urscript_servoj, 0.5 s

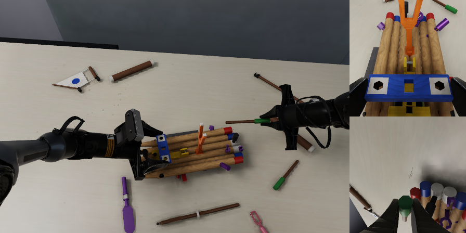R joints -4 113 -69 50 51 33, 415 -237 111, 30 54 -79, -90 -12 -43, 12. L joints -21 102 -42 79 -50 -40, 309 43 94, 27 -83 -50, -95 -31 0, 83. Camera -8 -31 734, 55 6 -83, 10 -99 0
servoj([-0.0663, 1.9656, -1.2004, 0.8759, 0.8965, 0.5802]) # right
rq_move(224) # right
servoj([-0.3672, 1.7759, -0.7398, 1.3717, -0.8812, -0.6954]) # left
rq_move(37) # left

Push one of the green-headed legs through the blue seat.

servoj([0.1296, 1.9318, -1.4095, 0.8045, 0.9752, 0.1862]) # right
rq_move(255) # right
rq_move(143) # left
